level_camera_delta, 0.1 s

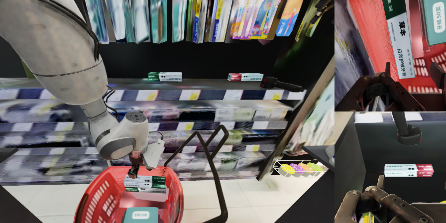R 616 -93 578, -1 89 46, -100 0 -2, 87. L -141 542 384, -11 99 12, -24 9 -97, 61. Camera 198, 0 47 88, 100 -1 0

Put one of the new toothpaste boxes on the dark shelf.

L519545499504477497499
